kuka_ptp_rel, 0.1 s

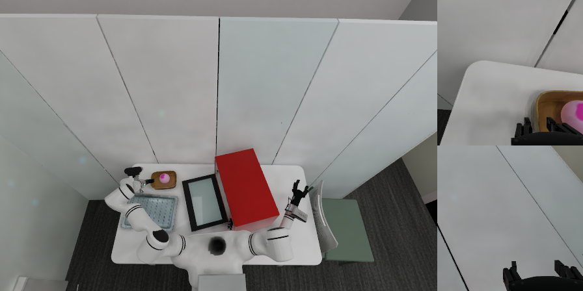R joints 15 119 19 -5 -73 -82 43, 372 -518 165, 85 -48 21, -32 -80 -51, 62. L joints -57 -67 30 -54 119 20 -89, 456 425 59, 51 -7 -86, 7 -99 13, 26. Camera -148 12 1445, 53 -2 -85, -2 -100 2

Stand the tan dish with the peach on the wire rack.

L: PTP_REL {A1 0.24, A2 -1.62, A3 1.09, A4 2.42, A5 0.39, A6 0.87, A7 -1.79}
L: GRIP(25.8)
